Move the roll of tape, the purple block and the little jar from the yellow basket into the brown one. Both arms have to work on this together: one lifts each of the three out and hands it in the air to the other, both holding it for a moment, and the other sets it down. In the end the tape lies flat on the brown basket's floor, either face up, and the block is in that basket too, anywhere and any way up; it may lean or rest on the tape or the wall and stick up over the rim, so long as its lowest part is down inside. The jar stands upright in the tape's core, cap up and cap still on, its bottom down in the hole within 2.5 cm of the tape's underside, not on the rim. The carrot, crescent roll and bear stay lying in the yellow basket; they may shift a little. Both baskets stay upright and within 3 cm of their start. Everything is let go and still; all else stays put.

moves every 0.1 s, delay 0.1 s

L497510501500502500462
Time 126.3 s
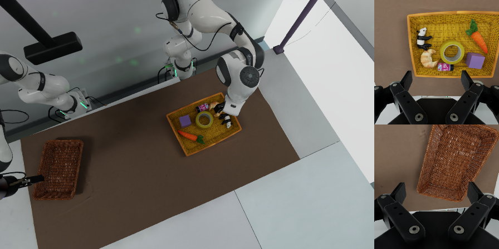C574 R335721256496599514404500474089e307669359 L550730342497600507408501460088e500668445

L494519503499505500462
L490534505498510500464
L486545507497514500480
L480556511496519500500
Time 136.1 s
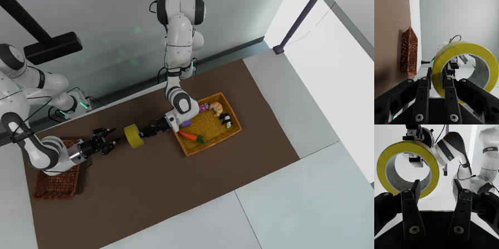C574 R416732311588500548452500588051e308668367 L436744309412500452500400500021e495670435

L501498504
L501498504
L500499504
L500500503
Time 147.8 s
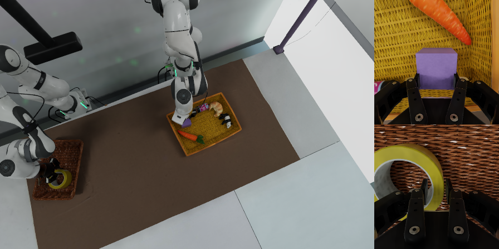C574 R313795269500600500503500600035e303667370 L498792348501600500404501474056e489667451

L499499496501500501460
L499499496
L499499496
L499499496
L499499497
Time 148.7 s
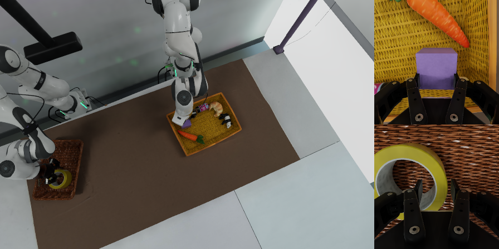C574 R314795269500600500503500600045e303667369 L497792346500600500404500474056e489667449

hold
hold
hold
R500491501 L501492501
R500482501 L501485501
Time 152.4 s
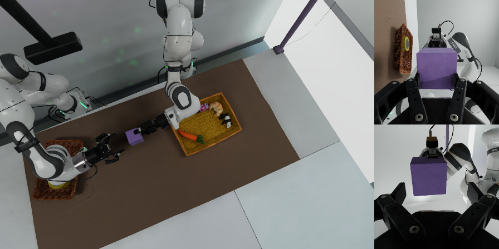C574 R422733302587501550450498587089e313670357 L436732310411501454500400499056e494668442

R499497499
R498497500
R498497501
R498497501
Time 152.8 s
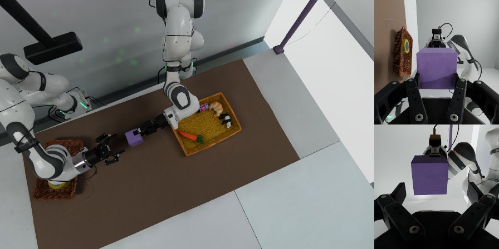C574 R423733301588500548452500588089e313670357 L436732309412501452499400500056e494668442

R498497502
R499498502
R499499502
hold
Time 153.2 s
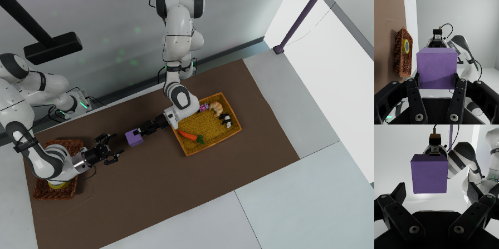C574 R422732302588500548452500588089e313670358 L436732309412501452499400500056e494668442

hold
hold
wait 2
R510500500501502501500
R519500500501504501500
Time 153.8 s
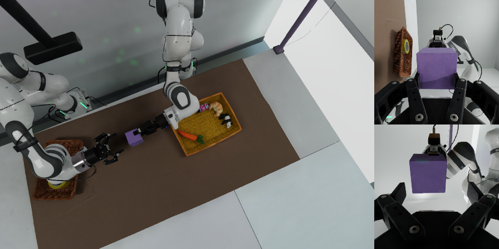C574 R422732302588500548452500588089e313670358 L436732309412501452499400500056e494668442

R529500504501504501500
R535499510
R533499513
R530499513
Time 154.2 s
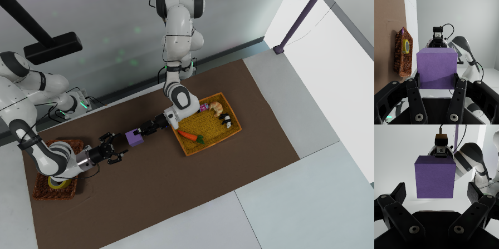C574 R428732302590500544456500590089e314670359 L436732309412501452499400500056e494668442

R524498509
R520497505
R514497502
R511497500
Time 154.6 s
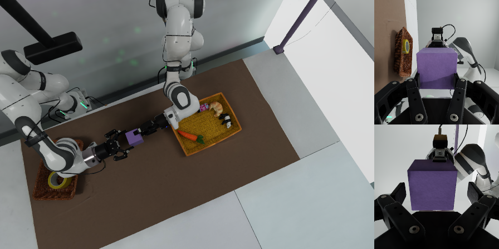C574 R434733306590501544456500590089e315670359 L436732309412501452499400500056e494668442

R509497498
R509497498
R509497498501500499460
R509497499501500500460
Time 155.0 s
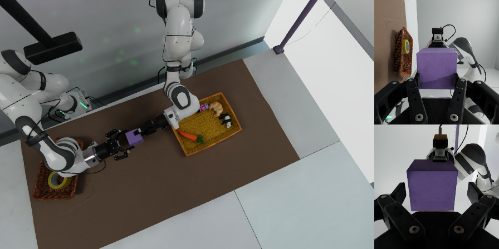C574 R435732306590501544456500590088e315670360 L436732309412501452499400500056e494668442

R507499499501500500460
R505501499501499500460
R503502500501499500460
R502502501501499500460
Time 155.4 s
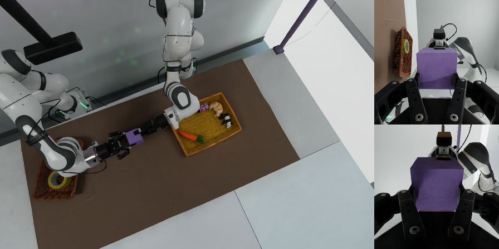C574 R436731305590501543457500590056e315670360 L436732309412500452500400500056e494668442

R502502501501499500460
R501501501501499500460 L498499500
L497499500
L497498500
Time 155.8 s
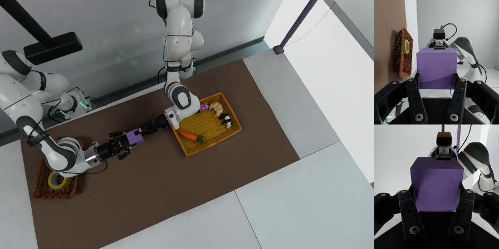C574 R437732305590501543457500590056e316670359 L437732309412500452500400500056e494668442

L497498500
L497498500
L497498500
L497498500
L497498500
L497498500
L497498500
L497498500
L497499500
L497499500
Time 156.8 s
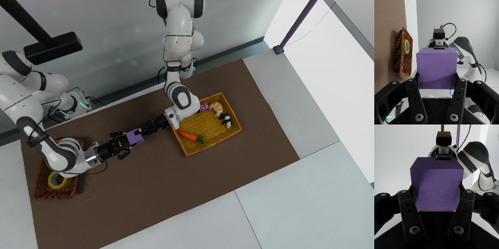C574 R437731305590500544456499590056e316670359 L436732309412500452500400500056e494668442

L497499500
L497499500
R500502501 L498499500
R500502501 L498499500
R500502501 L498500500
R500502501 L498500500
R500502501 L498500500
R500502501 L498500500
R500502501 L498500500
R500502501 L498500500500500500532
R500502501 L498500500500500500532
R500502501 L498500500500500500532
L502501500500500500524
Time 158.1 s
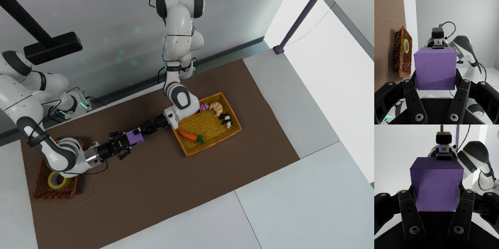C574 R437732306590500544456498590056e316670359 L435731310412500453500400500070e494668442

R491500493 L516504502501498500511
R483499488 L527505506
R471499482 L539505515
R460499478 L547505525503499500500
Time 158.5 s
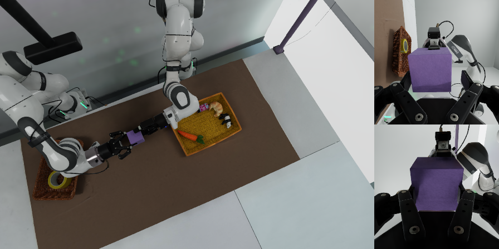C574 R437732305590499544456497590056e316671358 L436731309412500452500400501088e494668443

R446500475496500505490 L558507537514502497500
R438501473495500511490 L565508545526503495500
R427501473494500519490 L570509548536503494500
R421496474494501524490 L571509549542501493500
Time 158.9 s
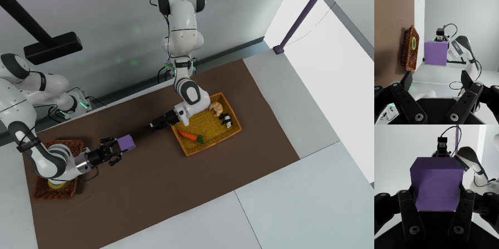C574 R424735297590505544456496590056e313670358 L451733315412510454495401487088e496667449

R415493478493502528490 L568514548545500492478
R412493482492503530490 L565519545547498491478
R410496488491504533490 L562523540547497490480
R410500492490505534490 L561525535547495489500
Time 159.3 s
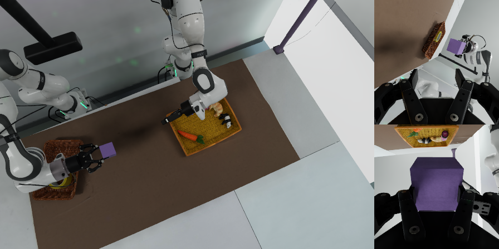C574 R400736289584532543459488590056e307668364 L471735328414537465485416448068e496667458

R410503496490506535490 L560526533547493487500
R410505499489508535490 L561526531547492486500
R410506501488509535490 L561527530547490485500
R409508503487510535490 L562528528547489484500
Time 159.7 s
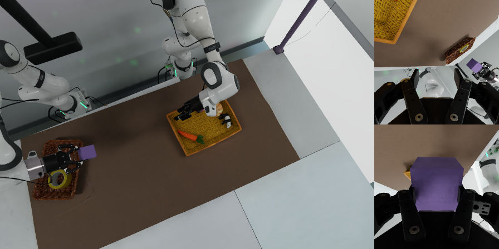C574 R375738288568563537467481593056e302666375 L488740338424562481479449416066e496667458

R409509506486511534490 L564530528546487483500
R409511508485511534490 L564530528545487482500
R410517510484511533490 L565531529545486480500
R411521510483511532490 L566531530544485478500
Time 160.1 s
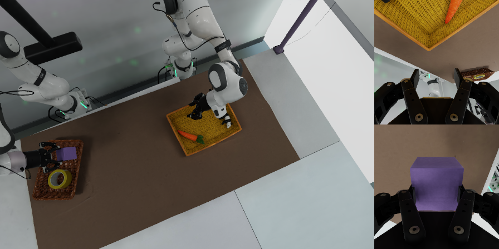C574 R352741287546584527480480596056e300666385 L502746345437578500483486402066e498667453

R419533510483510529490 L565536530543484477500
R425542511484510527490 L563540529541483475500
R439551511485508524490 L555548527538484476500
R451556511487507522490 L548553524535485476500
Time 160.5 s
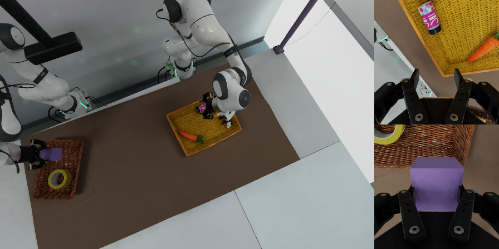C574 R326750288517598511496489599056e300668398 L521756354458587526503530405066e503669442

R464554510489505516490 L537556520531487478500
R473550509491503511490 L529556516527488480500
R479541507493502507490 L522551511521491484500
R482533505495501505490 L517546508516494487500
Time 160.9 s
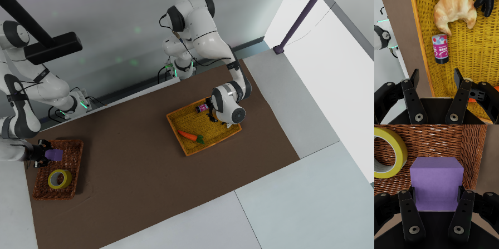C574 R319767290504600504501496600056e303669402 L529771359472585545522551417066e506672432

R485520504495501504490 L514531506511496491500
R487510502496501503490 L513518506508497494500
R489503500496500503490 L513508507506498496500
R490500500496500503490 L513504507505498496500
